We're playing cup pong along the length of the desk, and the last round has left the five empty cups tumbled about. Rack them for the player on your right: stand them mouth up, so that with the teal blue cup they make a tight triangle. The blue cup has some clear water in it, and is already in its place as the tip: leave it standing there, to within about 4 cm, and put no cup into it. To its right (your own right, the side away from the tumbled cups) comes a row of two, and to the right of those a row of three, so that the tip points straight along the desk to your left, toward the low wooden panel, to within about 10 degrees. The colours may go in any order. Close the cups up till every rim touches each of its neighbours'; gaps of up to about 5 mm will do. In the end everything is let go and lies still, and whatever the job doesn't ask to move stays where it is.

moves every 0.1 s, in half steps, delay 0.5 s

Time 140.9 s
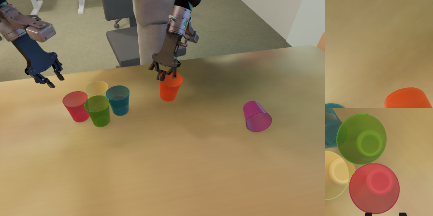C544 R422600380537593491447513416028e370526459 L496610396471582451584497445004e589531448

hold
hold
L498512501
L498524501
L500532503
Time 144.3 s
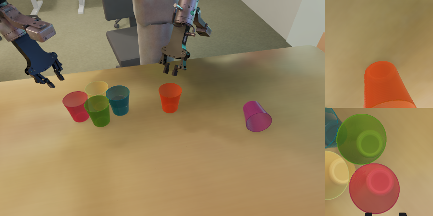C544 R422600380537593491447513416028e370526459 L505602396474582448579487441025e594521452

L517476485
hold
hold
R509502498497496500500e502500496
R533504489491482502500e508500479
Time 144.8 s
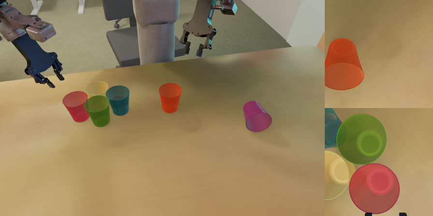C544 R422600380537593491447513416028e370526459 L519583389474582449579487440033e602512462

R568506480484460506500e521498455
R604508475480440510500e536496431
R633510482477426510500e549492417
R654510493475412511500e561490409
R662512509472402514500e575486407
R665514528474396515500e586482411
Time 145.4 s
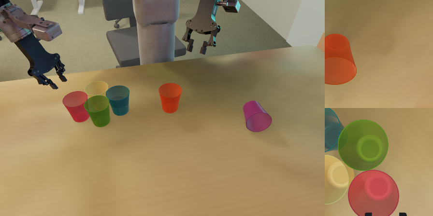C544 R427601378536593490455508411028e371525455 L521580387474581447579487441033e603511463

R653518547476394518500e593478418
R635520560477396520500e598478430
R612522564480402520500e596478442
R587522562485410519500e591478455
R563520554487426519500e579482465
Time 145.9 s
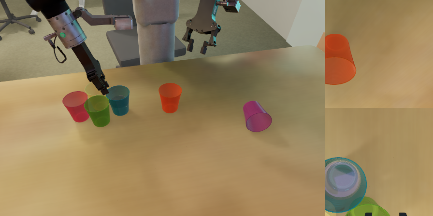C544 R457603375533594493518486403028e383523437 L521580387474581447580487441033e603511463

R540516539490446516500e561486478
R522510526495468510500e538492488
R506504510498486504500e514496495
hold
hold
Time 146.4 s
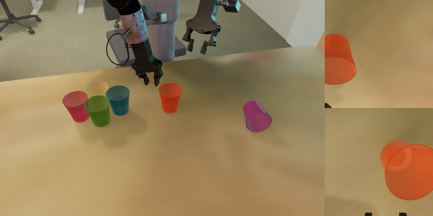C544 R491608389519598498592482465028e407518420 L521580387474581447580487441033e603511463

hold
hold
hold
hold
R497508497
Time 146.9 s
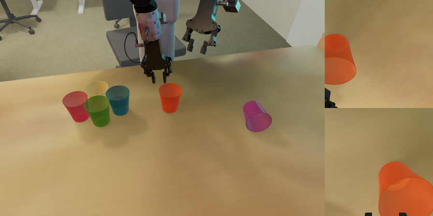C544 R495610393514599498598486485028e415516417 L521580387474581447579487441033e603511463

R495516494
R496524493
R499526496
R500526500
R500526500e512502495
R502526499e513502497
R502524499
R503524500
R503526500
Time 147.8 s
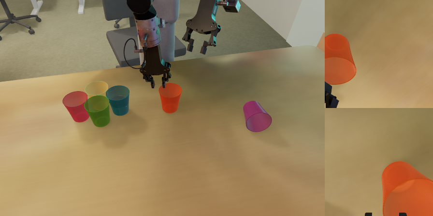C544 R494614392513599498598487485028e416518417 L521580387474581447579487441033e603511463

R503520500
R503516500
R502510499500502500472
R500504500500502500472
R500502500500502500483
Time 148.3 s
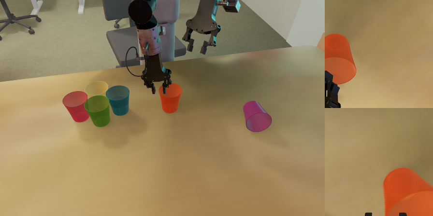C544 R495620392513599498598487485028e418519416 L521580387474581447579487441033e603511463

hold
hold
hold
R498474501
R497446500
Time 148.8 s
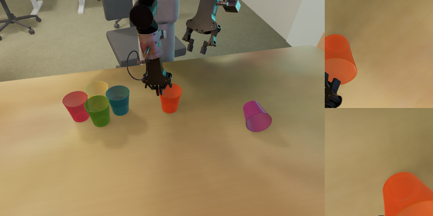C544 R495622392513599498598487485003e419521416 L521580387474581447579487441033e603511463

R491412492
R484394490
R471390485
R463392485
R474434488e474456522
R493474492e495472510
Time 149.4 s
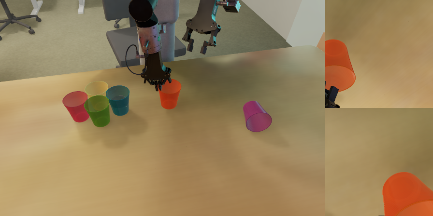C544 R494616392512599499598488484002e417518417 L521580387474581447579487441033e603511463

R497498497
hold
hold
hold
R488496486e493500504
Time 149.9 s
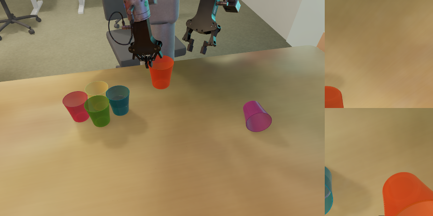C544 R488595390513599498598487484002e409507421 L521580387474581447579487441033e603511463

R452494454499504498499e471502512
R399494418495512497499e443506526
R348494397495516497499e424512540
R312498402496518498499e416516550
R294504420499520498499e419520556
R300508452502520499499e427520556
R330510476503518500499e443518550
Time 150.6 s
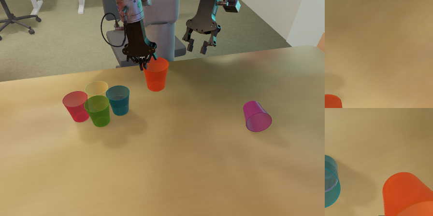C544 R481595385514599497598486484002e405507424 L521580387474581447579487441033e603511463

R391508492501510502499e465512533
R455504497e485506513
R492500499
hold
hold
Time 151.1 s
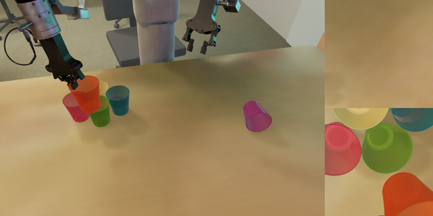C544 R436595366514599494595485471002e388510435 L521580387474581447579487441033e603511463

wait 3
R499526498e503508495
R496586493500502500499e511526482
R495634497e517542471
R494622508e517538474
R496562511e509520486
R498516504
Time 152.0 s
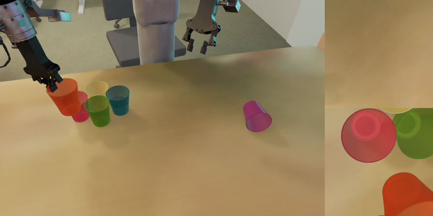C544 R426597365513599494594485468002e384513438 L521580387474581447579487441033e603511463

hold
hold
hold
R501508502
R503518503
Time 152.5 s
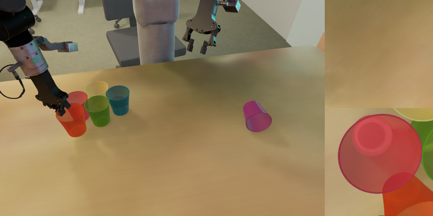C544 R425617365513599494593485468002e387519434 L521580387474581447579487441033e603511463

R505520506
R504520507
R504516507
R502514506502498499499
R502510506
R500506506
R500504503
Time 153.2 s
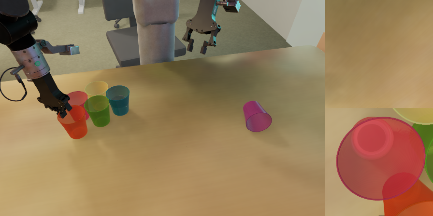C544 R426620365513599494593485467002e387520434 L521580387474581447579487441033e603511463

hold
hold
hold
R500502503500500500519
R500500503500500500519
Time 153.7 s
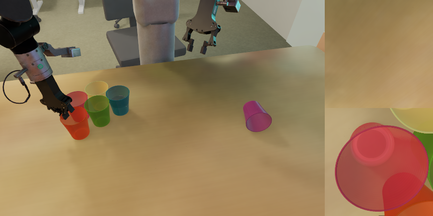C544 R426622366514599494594485468002e387520433 L521580387474581447579487441033e603511463

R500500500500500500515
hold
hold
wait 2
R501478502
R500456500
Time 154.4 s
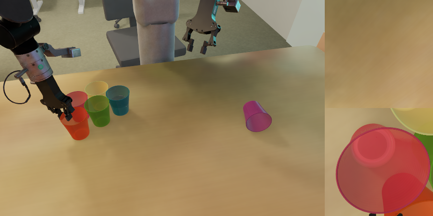C544 R426622366514599494594485468019e387520434 L521580387474581447579487441033e603511463

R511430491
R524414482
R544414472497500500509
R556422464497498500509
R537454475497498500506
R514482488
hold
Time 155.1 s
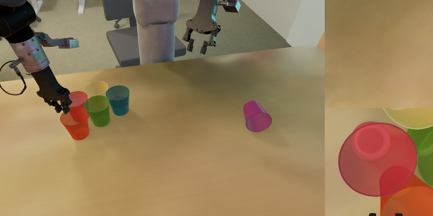C544 R427613366514599495593486467019e386517435 L521580387474581447579487441033e603511463

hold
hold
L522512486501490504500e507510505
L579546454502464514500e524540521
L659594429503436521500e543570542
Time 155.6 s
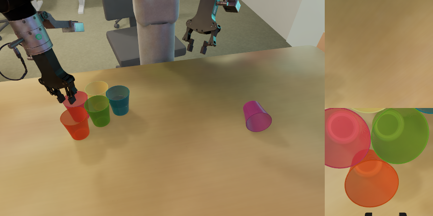C544 R435601362514599494594485468028e390513432 L521580387474581447579487441033e604512464

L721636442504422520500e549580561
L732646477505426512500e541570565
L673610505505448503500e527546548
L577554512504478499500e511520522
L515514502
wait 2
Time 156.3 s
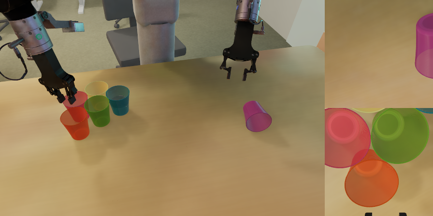C544 R435601362514599494594485468028e390513432 L553597375489578439598499481033e610522471

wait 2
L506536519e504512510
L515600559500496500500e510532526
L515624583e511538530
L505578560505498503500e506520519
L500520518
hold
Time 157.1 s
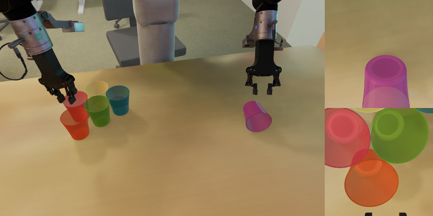C544 R435601362514599494594485468028e390513432 L569608376498579439600499496033e613528477

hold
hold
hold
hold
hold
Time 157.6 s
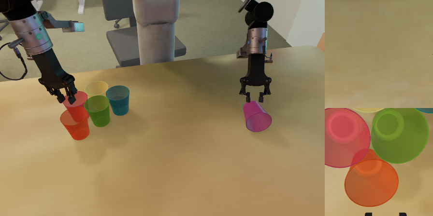C544 R435601362514599494594485468028e390513432 L571624386499579439600500498033e615533481

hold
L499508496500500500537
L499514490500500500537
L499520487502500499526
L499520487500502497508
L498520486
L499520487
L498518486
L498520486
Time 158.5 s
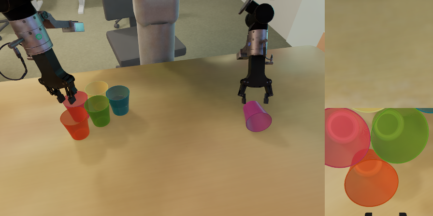C544 R435601362514599494594485468028e390513432 L571625385499579439600501499063e614533480

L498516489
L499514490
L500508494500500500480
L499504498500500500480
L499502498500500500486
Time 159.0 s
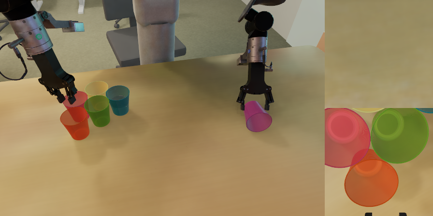C544 R435601362514599494594485468028e390513432 L571630381499579439600500498069e612535476

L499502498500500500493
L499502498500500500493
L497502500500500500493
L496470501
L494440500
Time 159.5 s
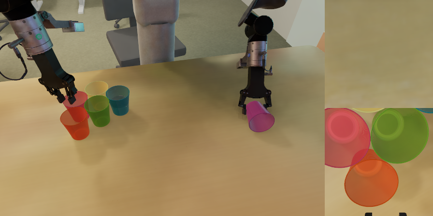C544 R435601362514599494594485468028e390513432 L571632380499579439600500498058e611536474

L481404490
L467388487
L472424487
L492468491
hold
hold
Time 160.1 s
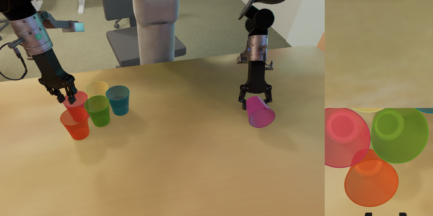C544 R435601362514599494594485468028e390513432 L570625381499580440600500498058e612534475

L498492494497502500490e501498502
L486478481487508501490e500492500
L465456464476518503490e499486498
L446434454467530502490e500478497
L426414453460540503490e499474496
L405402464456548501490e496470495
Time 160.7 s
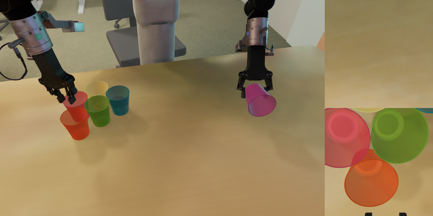C544 R435601362514599494594485468028e390513432 L566614379499579439600500498058e613529476

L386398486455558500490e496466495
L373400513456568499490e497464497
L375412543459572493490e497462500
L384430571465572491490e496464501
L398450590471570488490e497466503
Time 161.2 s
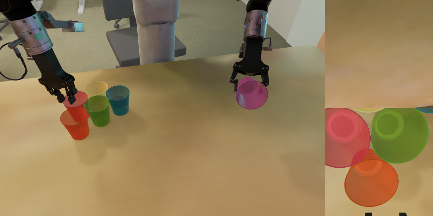C544 R435601362514599494594485468028e390513432 L556601370483563424597500478057e613526476

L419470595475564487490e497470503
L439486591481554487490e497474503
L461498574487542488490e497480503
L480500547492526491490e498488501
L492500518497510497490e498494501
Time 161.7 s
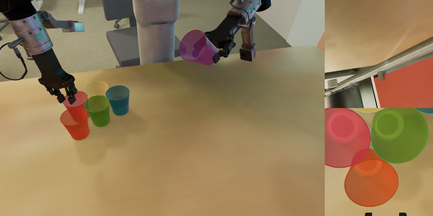C544 R435601362514599494594485468028e390513432 L524578376437535431567480429057e612517475

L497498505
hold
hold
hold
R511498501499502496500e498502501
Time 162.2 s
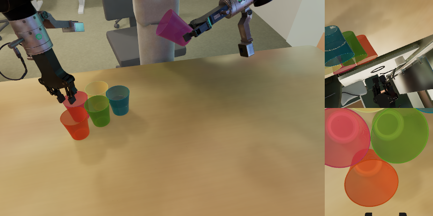C544 R435601362514599494594485468028e390513432 L511574396416534458529462412057e611512476

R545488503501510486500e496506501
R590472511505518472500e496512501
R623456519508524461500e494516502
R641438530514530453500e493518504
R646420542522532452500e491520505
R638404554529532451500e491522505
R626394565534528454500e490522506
